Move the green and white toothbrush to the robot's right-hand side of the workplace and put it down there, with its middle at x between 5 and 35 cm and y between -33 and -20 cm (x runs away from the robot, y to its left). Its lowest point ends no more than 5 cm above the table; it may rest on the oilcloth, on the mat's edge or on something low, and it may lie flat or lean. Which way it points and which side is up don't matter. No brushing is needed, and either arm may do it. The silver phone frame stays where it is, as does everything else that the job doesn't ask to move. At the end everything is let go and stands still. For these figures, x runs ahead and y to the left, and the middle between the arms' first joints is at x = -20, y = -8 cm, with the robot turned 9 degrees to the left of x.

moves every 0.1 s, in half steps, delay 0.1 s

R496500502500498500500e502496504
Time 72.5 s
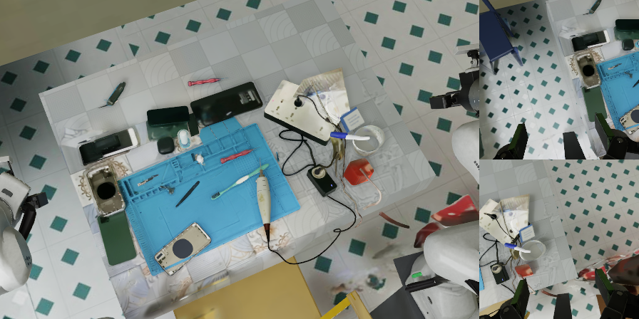C567 R625826431486587546596501526088e652782283 L372829362490589545597498526088e425782221

R485500509498492498500e505486516
R468502519496484496500e511468535
R449504530495476494500e513450557
R435506537493470489500e514442573
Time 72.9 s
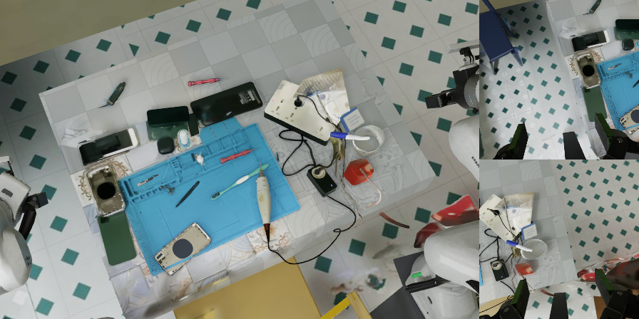C567 R621826433485589544594499535088e653779288 L372829362490589545597498526088e425782221

R418510539493464487500e509438587
R402518544493458487500e501434604
R386528545491452487500e490436618
R370538541491448485500e475440628
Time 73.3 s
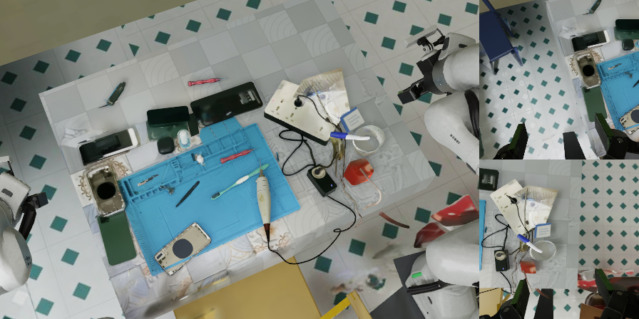C567 R603830441482592534579493561088e654767306 L372829362490589545597498526088e425782221

R352546536491446483500e459448635
R339560525491442483500e440460636
R330574512491440483500e423472632
R326586497493440485500e405486623
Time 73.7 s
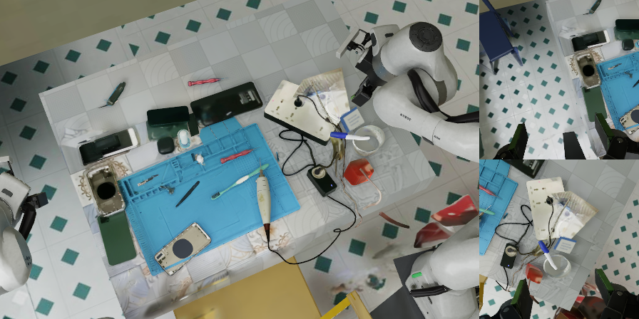C567 R571842446483596521546489588088e645757333 L372829362490589545597498526088e425782221

R325598479493440485500e394502610
R331608462493440485500e386516595
R340614448493442483500e379528578
R351618435495446486500e378538562
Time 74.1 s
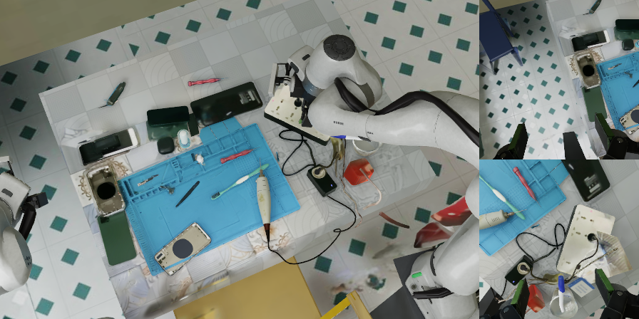C567 R535864440488599509500491600088e623758354 L372829362490589545597498526088e425782221

R368616427495448488500e384546542
R386612422497452490500e392550525
R406604426495458490500e404550516
R425592432497466492500e419548507
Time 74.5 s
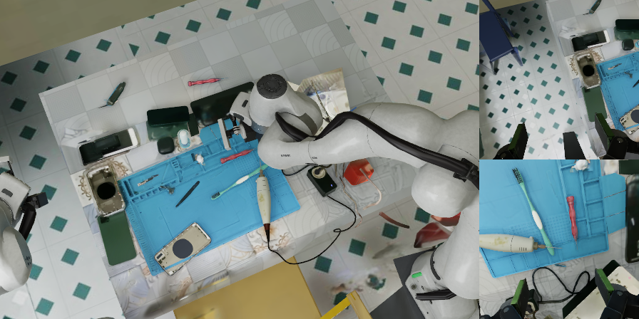C567 R509889423495600502462496592088e600767362 L372829362490589545597498526088e425782221

R443576439497472494500e436542501
R463554457498480496500e456530498
R480530478498488498500e476518500
R491508493e492506499
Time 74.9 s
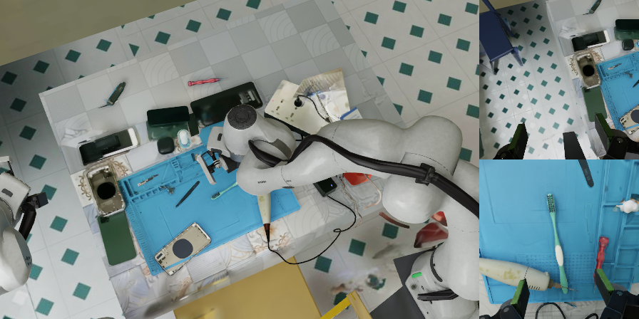C567 R499903411500600500445500584088e588774363 L372829362490589545597498526088e425782221

hold
hold
hold
hold
R502514500500502500460
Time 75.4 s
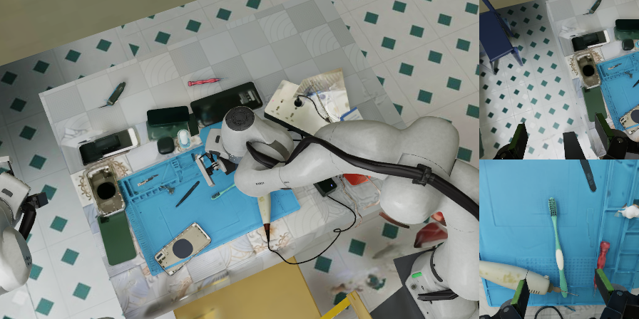C567 R498904411500600500444500583088e587775363 L372829362490589545597498526088e425782221

R504528502500502500460
R502544502500500500460
R498544502500500500460
R496536502500500500465
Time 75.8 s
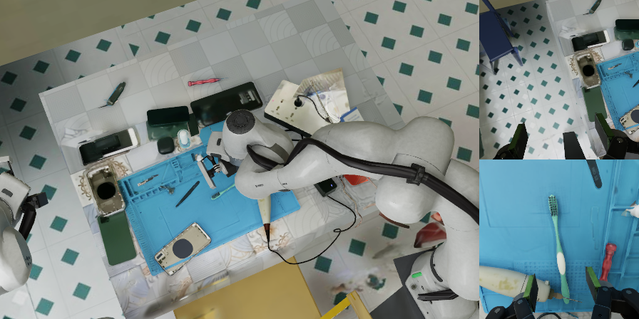C567 R499910411500600500445501583063e585777364 L372829362490589545597498526088e425782221

R496526502500500500474
R498522500500500500483
R498520500500500502491
R496518500
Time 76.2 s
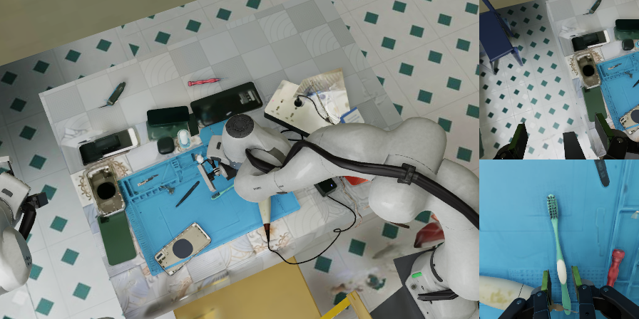C567 R499915411501600500445501583032e582780365 L372829362490589545597498526088e425782221

R498516500
R498514500
R498516500
R498512500
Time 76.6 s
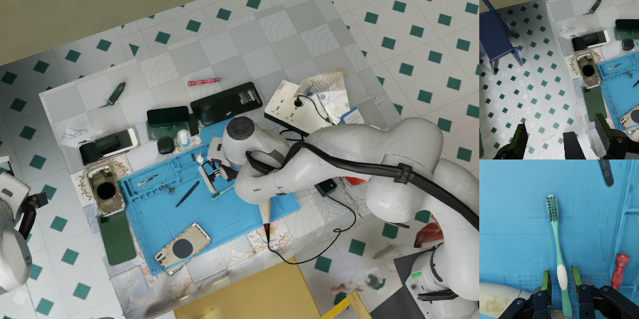C567 R499918411500600500445500583031e581781365 L372829362490589545597498526088e425782221

R498508500500500500468
R496502500500500500468
R498502500500500500471
R498502500500502500480
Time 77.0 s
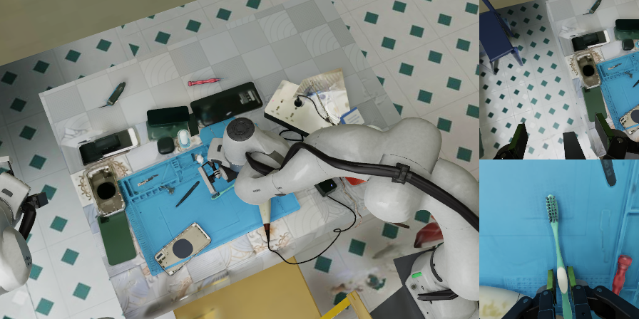C567 R499919411500600500445500583016e581782365 L372829362490589545597498526088e425782221

R498502500500502500488
R498502500500500500489
R486498499500500500489
R472494496
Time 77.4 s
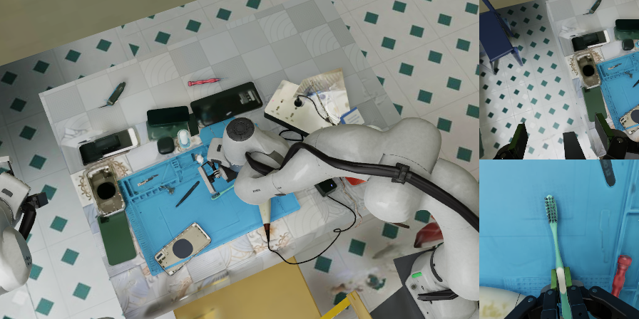C567 R498919411500600500445500584011e580782365 L372829362490589545597498526088e425782221

R460494495
R458496496
R460492499
R464482499
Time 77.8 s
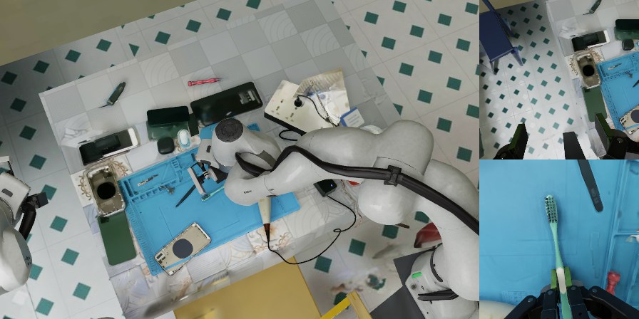C567 R490918410500600500445500584011e578785365 L372829362490589545597498526088e425782221

R480472498
R492472499
R510460499
R516444495
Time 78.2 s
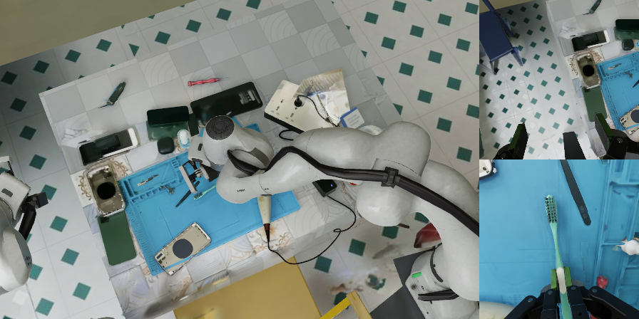C567 R486913409500600499445500584011e578785365 L372829362490589545597498526088e425782221

R539444485
R556458477
R568482474502504500490
R566490473502508500490
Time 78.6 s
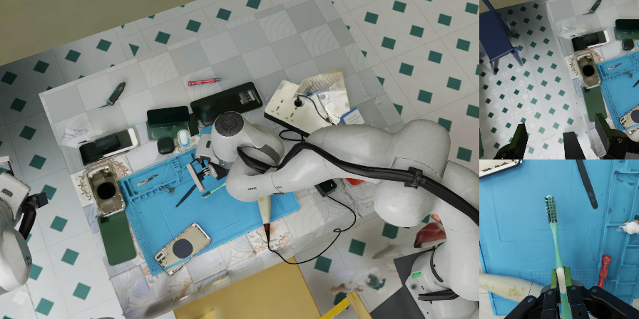C567 R494904406501600499446501584011e585777362 L372829362490589545597498526088e425782221

R568498474502508500490
R569498472500508500490
R568496474500508502490
R568496474502508502490
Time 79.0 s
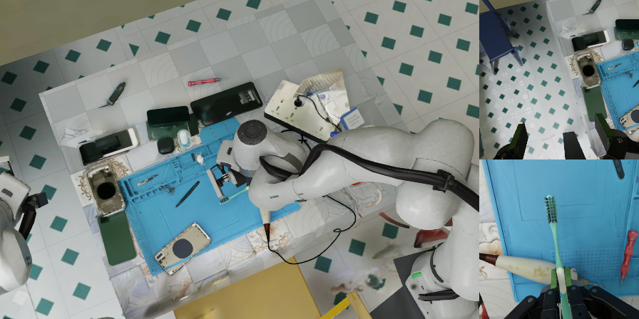C567 R508903401501600499450501587011e594769358 L372829362490589545597498526088e425782221

R567498471502510502490
R569500470502510500490
R569498472500510500490
R568496474500510500490
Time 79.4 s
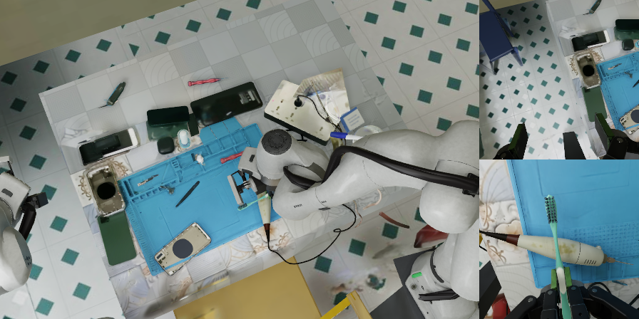C567 R521903395500600499456501590011e603764355 L372829362490589545597498526088e425782221

R569496472502508502490
R567498471502508502490
R569502472502508500490
R566504473500506500490
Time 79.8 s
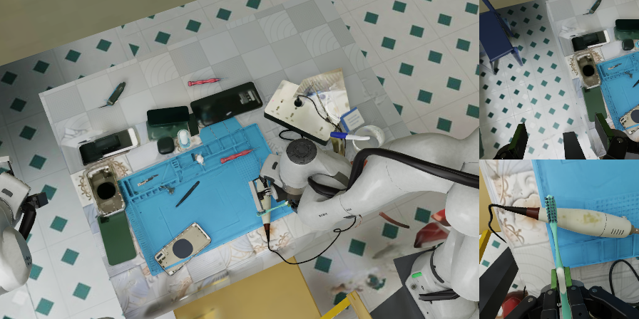C567 R535903389500600500462500593011e613759352 L372829362490589545597498526088e425782221

R560520477
R550534478500504502490
R529528488
R512528495
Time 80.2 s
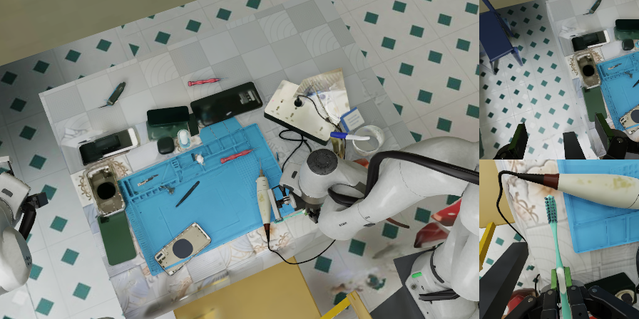C567 R546908384500600499465501594011e617758350 L372829362490589545597498526088e425782221

R506530497
R508538497
R504528496
R502510498
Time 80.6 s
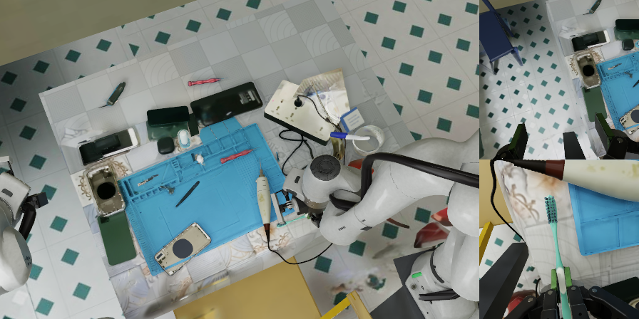C567 R548914384500600500465500594011e613759352 L372829362490589545597498526088e425782221

R500510498
R500514498
R500518498
R500516500
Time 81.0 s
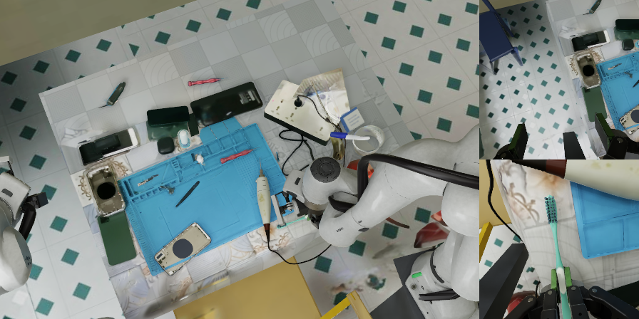C567 R548917383500600499465500594011e610760352 L372829362490589545597498526088e425782221

R500512500
R500514500
R500510500
hold
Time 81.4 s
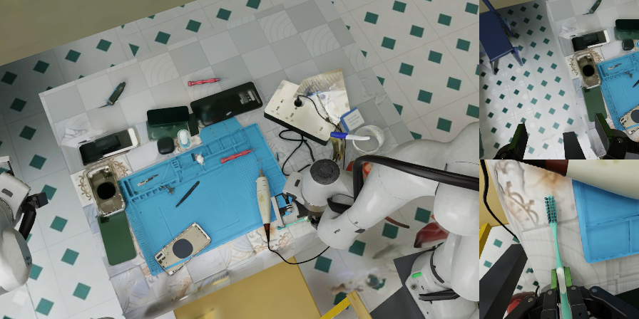C567 R548919383500600499465500594011e607762353 L372829362490589545597498526088e425782221

hold
hold
R500498500500500500521
R500498500500500500521
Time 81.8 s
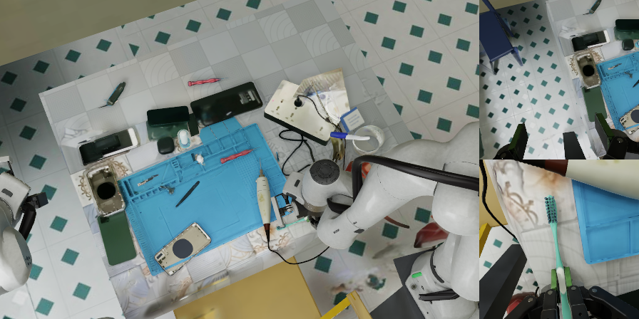C567 R548920383500600499465500594011e607762353 L372829362490589545597498526088e425782221

R500486500500500500521
R500476500500500500513
R502444500500500500532
R504420498500500498528
